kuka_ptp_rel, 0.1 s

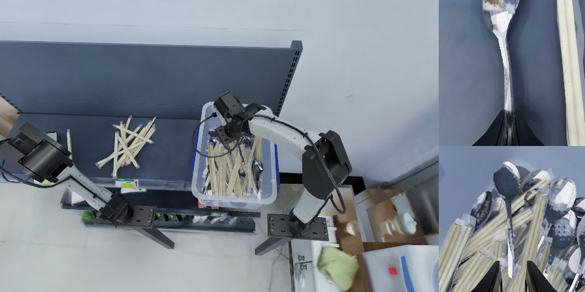R joints 44 98 76 -45 4 7, 294 -39 127, 32 22 -92, 59 -81 1, 20. L joints 62 104 48 -1 9 40, 210 653 12, 39 40 -83, 39 -89 -25, 7. Camera -176 -38 884, 49 3 -87, 7 -100 1

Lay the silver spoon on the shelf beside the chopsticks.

R: PTP_REL {A1 -0.02, A2 -0.06, A3 0.04, A4 -0.08, A5 -0.01, A6 -0.01}
R: GRIP(20.4)
L: PTP_REL {A1 0.08, A2 0.42, A3 -0.04, A4 0.44, A5 0.17, A6 -0.01}
L: GRIP(0.0)
